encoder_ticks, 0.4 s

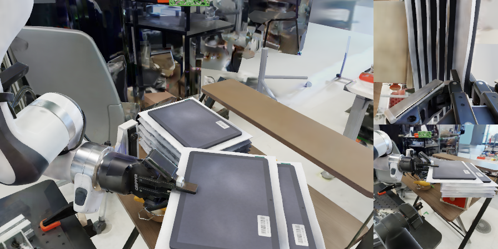R joints 27 24 -8 -148 -106 99 -98, 489 -94 180, 60 -80 -6, 5 -4 100, 13. Camera 240 -432 572, 50 70 -51, 81 -58 0
2358,2323,1952,366,840,3169,934,13

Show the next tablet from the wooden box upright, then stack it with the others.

2390,2339,1951,369,842,3062,964,0
